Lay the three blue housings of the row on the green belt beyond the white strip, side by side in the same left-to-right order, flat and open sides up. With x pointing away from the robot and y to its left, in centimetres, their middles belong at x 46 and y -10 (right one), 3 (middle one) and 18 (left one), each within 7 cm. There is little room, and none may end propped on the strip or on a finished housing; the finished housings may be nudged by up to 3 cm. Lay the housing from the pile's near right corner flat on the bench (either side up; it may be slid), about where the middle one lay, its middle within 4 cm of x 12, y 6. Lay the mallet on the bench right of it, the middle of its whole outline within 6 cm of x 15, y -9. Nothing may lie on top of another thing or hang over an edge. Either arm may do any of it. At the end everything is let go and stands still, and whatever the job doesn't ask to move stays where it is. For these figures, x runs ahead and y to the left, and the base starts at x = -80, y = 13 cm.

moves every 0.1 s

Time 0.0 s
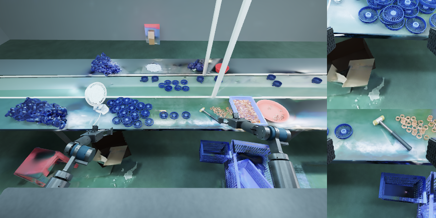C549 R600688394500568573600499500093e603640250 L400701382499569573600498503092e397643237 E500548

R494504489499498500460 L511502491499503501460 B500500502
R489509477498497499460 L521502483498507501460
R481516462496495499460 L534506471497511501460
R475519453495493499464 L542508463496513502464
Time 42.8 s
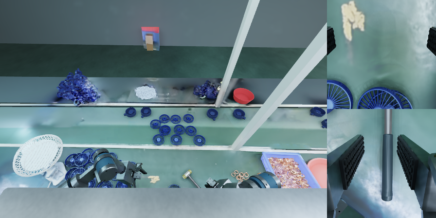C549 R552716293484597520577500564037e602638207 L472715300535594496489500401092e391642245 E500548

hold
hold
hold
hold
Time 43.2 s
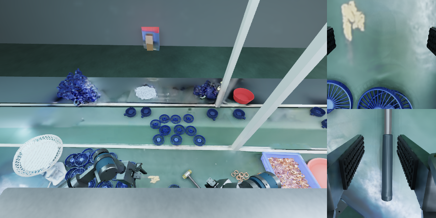C549 R552715294484597520577500564037e602638207 L472715300535594496489500401092e391642245 E500548

hold
hold
hold
hold
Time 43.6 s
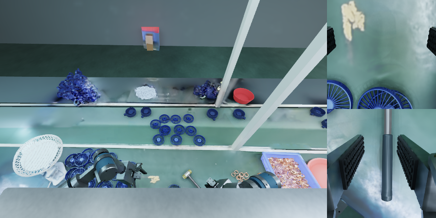C549 R552715294484597520577500564037e602638207 L472715300535594496489500401092e391642245 E500548

done
